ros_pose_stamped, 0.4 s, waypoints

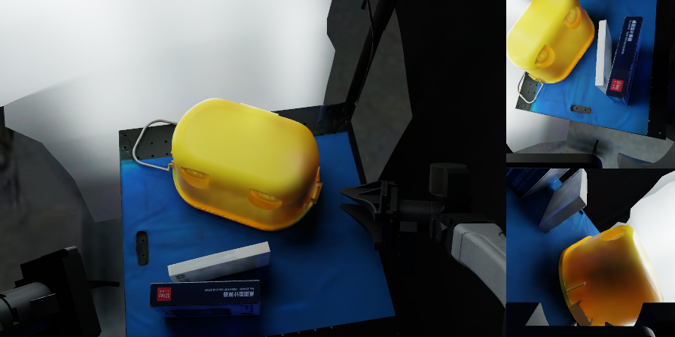R 467 -161 68, 29 93 -25, 58 4 82, 32. L 331 291 225, 35 -52 -78, -94 -16 -31, 63. Camera 170 59 929, 40 -6 -91, -14 -99 0
right_pose: {position: {x: 0.4666, y: -0.1612, z: 0.0680}, orientation: {x: -0.333, y: -0.715, z: -0.609, w: 0.082}}
right_gripper: {position: 0.0324}
left_pose: {position: {x: 0.3307, y: 0.2906, z: 0.2253}, orientation: {x: 0.691, y: -0.642, z: 0.323, w: 0.078}}
left_gripper: {position: 0.0626}

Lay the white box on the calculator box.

right_pose: {position: {x: 0.4547, y: -0.1314, z: 0.1450}, orientation: {x: -0.434, y: -0.740, z: -0.506, w: 0.091}}
right_gripper: {position: 0.0374}
left_pose: {position: {x: 0.3177, y: 0.2852, z: 0.2152}, orientation: {x: 0.683, y: -0.662, z: 0.298, w: 0.082}}
left_gripper: {position: 0.0635}
